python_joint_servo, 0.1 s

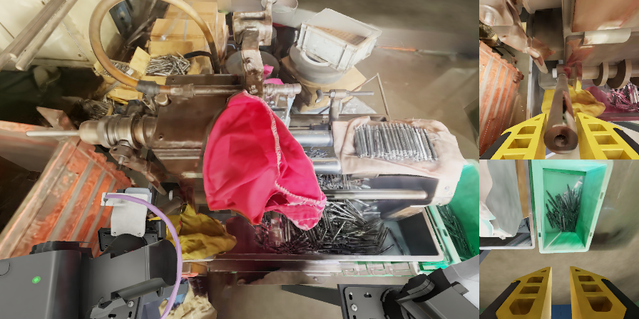R joints -49 138 131 -81 9 -54, 295 -683 87, -9 -14 -99, 10 -99 13, 15. L joints -73 54 28 -51 -41 -66, 149 191 82, 67 3 -74, -1 -100 -5, 26. Camera 48 1 539, 48 1 -88, 1 -100 -1
right.servo_j([-0.847, 2.405, 2.284, -1.408, 0.163, -0.944])
right.gripper.move(0.015)
left.servo_j([-1.278, 0.947, 0.489, -0.885, -0.714, -1.160])
left.gripper.move(0.026)

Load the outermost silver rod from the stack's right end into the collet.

right.servo_j([-0.745, 2.209, 2.059, -1.361, 0.048, -0.796])
right.gripper.move(0.014)
left.gripper.move(0.000)
